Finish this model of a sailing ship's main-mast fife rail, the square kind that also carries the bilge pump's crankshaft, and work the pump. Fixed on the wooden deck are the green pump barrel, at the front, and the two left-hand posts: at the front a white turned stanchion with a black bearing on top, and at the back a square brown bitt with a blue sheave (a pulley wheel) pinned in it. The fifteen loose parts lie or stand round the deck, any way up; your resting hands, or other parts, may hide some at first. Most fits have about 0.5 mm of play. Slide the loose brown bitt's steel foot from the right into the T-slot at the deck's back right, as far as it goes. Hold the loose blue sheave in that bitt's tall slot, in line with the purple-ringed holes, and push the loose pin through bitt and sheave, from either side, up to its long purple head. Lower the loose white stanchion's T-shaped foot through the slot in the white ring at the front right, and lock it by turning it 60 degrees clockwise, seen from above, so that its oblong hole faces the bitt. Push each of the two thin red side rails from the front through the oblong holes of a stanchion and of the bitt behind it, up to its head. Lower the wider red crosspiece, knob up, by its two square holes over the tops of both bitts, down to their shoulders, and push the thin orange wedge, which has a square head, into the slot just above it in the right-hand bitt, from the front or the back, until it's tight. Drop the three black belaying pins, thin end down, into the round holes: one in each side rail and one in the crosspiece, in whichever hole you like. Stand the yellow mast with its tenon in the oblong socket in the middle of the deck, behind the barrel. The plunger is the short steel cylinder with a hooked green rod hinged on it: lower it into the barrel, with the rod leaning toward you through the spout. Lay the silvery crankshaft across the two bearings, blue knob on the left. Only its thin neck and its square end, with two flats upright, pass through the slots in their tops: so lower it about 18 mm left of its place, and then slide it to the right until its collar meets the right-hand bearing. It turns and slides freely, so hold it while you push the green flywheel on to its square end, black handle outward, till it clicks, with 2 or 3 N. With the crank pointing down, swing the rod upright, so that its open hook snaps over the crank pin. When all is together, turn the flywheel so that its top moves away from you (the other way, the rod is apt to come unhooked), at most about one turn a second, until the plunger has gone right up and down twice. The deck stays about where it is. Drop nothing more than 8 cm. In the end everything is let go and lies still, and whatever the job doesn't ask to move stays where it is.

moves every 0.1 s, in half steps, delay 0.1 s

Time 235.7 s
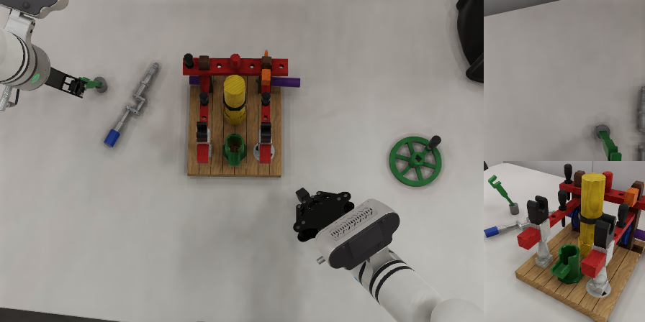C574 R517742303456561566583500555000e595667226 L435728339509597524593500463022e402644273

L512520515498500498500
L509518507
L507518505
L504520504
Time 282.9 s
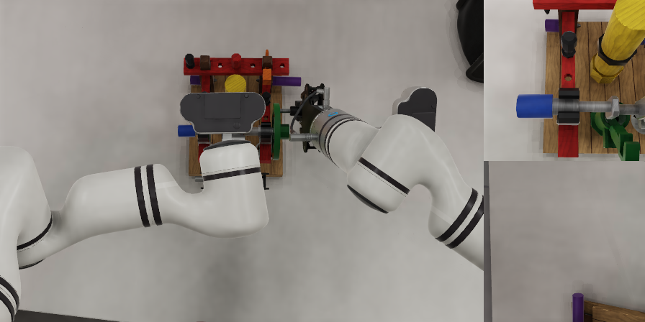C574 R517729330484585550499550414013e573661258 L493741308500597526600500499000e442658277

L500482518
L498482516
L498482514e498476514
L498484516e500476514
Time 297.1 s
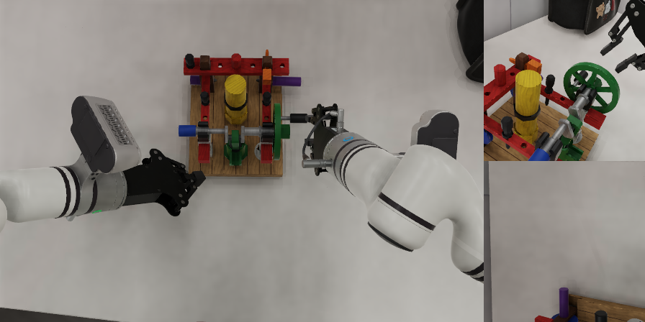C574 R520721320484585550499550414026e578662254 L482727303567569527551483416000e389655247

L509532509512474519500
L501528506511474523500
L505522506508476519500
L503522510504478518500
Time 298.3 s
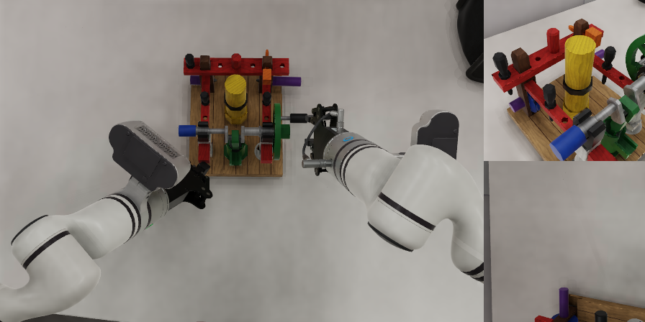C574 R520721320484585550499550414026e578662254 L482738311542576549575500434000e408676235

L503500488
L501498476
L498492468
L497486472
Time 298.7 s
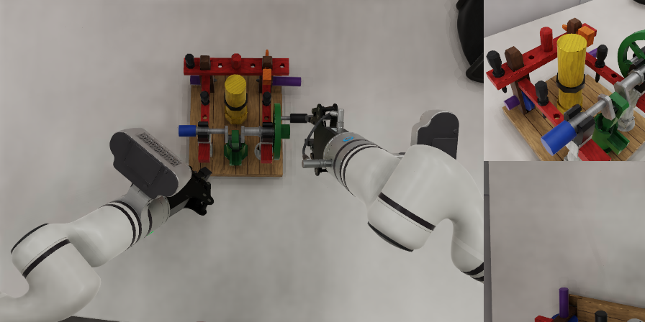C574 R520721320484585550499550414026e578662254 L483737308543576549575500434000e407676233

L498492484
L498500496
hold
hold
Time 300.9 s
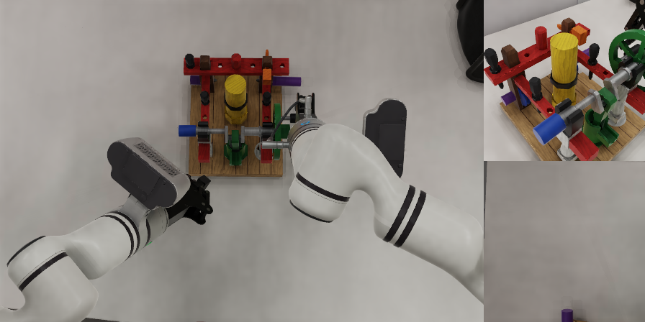C574 R517733329501587550499550413026e563660262 L483736305543576549575500434000e407677231

R498496502500500500474
R496498502500500500486
R496498500500500500488
R496500500500500502488
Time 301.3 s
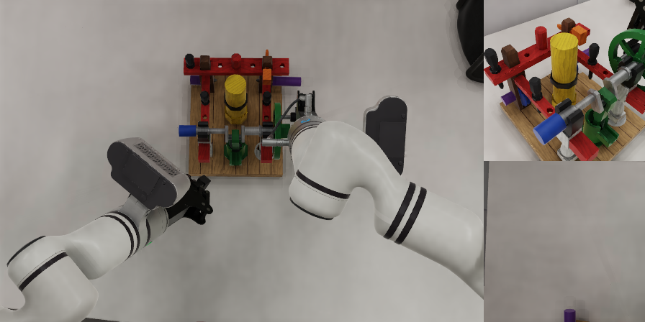C574 R517733329502587550499550413013e563659263 L483736305543576549575500434000e407677231

R496498500500500502488
hold
hold
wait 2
R502514486
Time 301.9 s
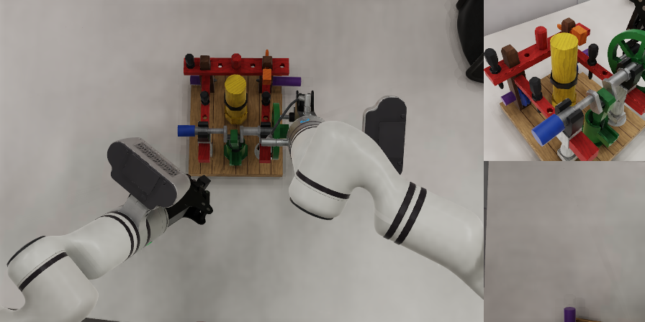C574 R517733329501587550498550413013e563659263 L483736305543576549575500434000e407677231

R503526473
R502526460
R499514454
R499498454
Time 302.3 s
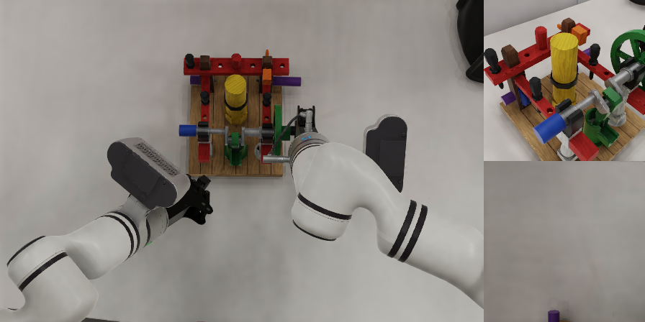C574 R517736324501587550498550413013e565662260 L483736305543576549575500434000e407677231

R499484458
R503472470
R504464477e511484511
R505458489e508478517
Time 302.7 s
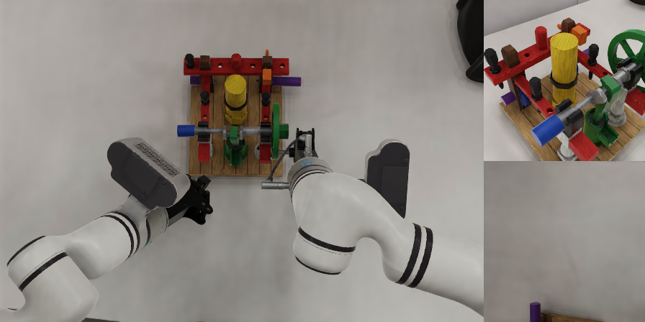C574 R517732315500587550498550413013e567663259 L483736305543576549575500434000e407677231

R504454502
R504458518
R503462528
R504472538
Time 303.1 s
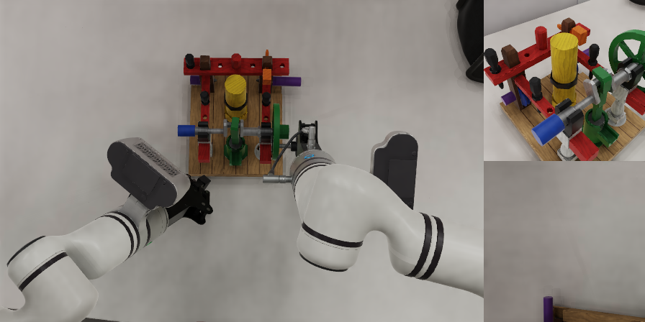C574 R517723316500587550498550413013e567659262 L483736305543576549575500434000e407677231

R505482542
R503496544
R501508546
R500522540
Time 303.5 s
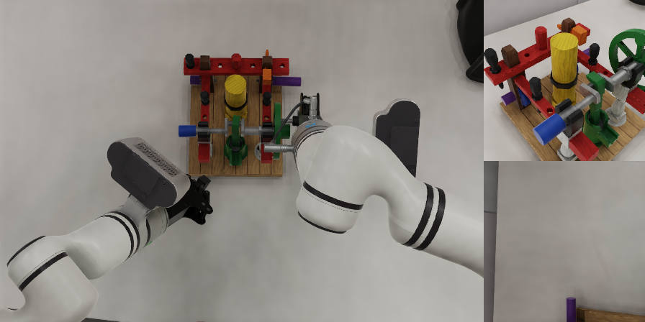C574 R517721325501587550498550413013e566655265 L483736305543576549575500434000e407677231

R500532532
R498540518
R497544506
R499544492
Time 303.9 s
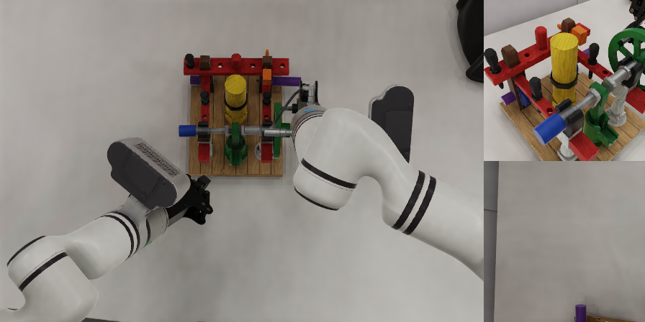C574 R518728330501587550498550413013e564656265 L483736305543576549575500434000e407677231

R500544480
R498536466
R499528458
R499512454
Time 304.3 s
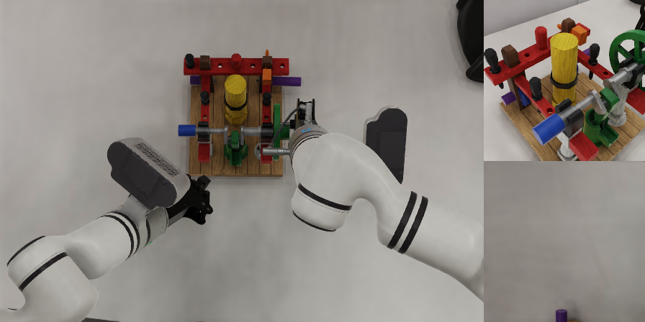C574 R517735326501586550498550414013e564660261 L483736305543576549575500434000e407677231

R501502452
R500484460
R502472466
R504464477
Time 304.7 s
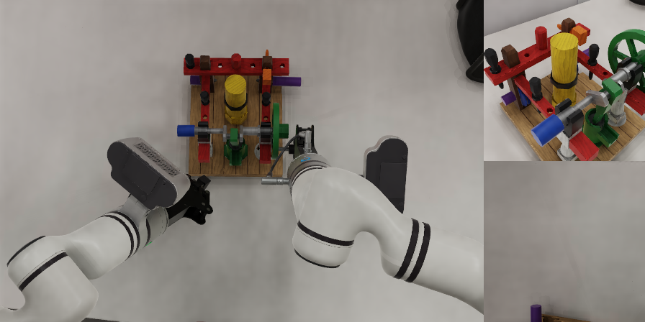C574 R517734317500587550498550413013e566663259 L483736305543576549575500434000e407677231

R505458489e506480515
R504456504e504472522
R504454516
R503462528
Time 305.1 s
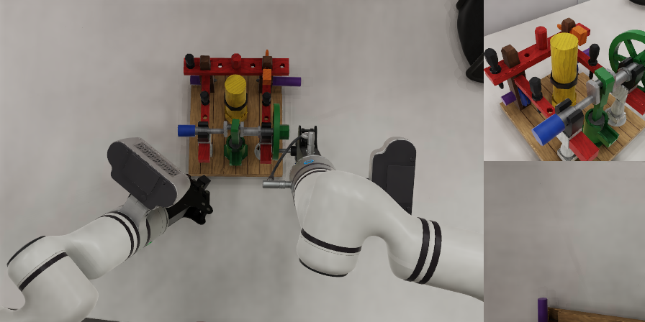C574 R517726315500587550498550413013e567659262 L483736305543576549575500434000e407677231

R504470536
R503484544
R503494548
R501510544
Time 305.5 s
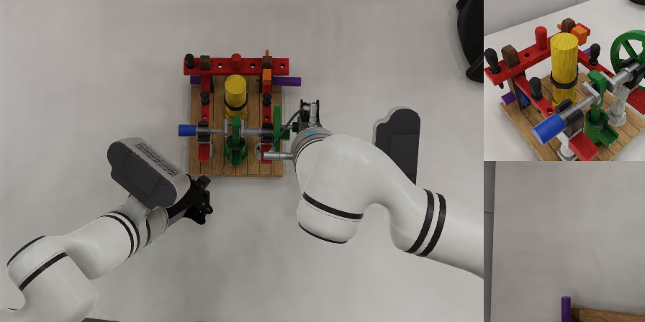C574 R517721322501587550498550413013e566655265 L483736305543576549575500434000e407677231

R502520540
R499532528
R498540520
R497544506
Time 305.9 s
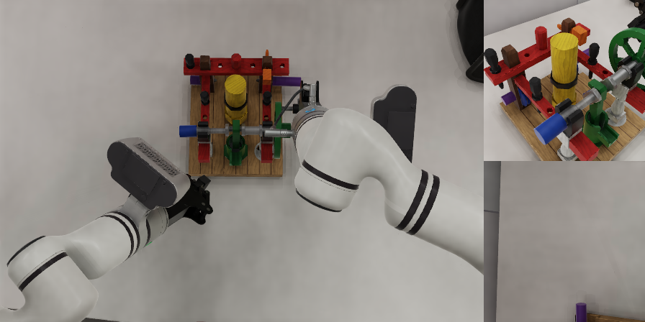C574 R518726330501587550498550413013e565655265 L483736305543576549575500434000e407677231

R499546494
R500542478
R498538468
R500526460
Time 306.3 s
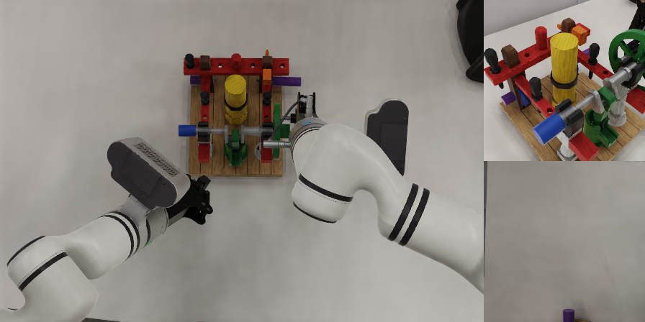C574 R517734328501586550498550414013e564659263 L483736305543576549575500434000e407677231

R499516454
R501500452
R499486456
R502472468
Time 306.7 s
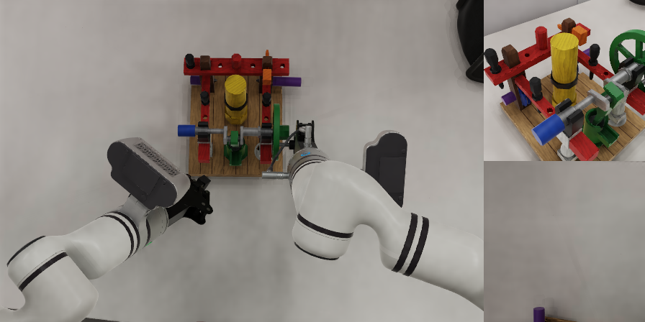C574 R517735319500587550498550413013e566662260 L483736305543576549575500434000e407677231

R506464477
R505458491
R504454502
R504458516
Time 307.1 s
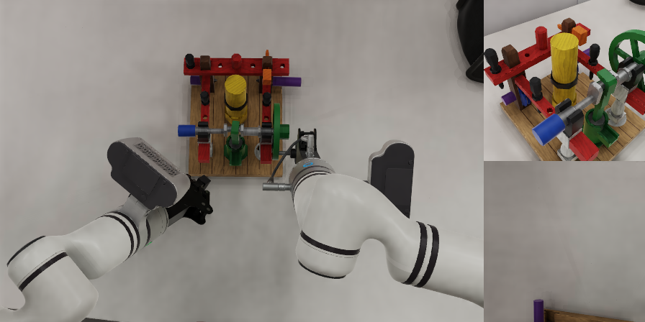C574 R517728314500587550498550413013e567661260 L483736305543576549575500434000e407677231

R503462526
R504472538
R505482544
R503496546
